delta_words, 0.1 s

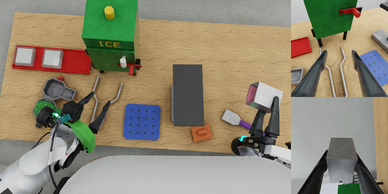R 256 641 139, 28 -2 96, -23 97 9, 34. L -103 680 158, 49 33 81, 87 -7 -49, 40. Camera 811, 0 97 24, 100 0 0

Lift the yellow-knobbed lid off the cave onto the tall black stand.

R tipaway 0 close 34 L right 2 up 63 away 18 tipaway 4 cw 12 tipright 1 close 5
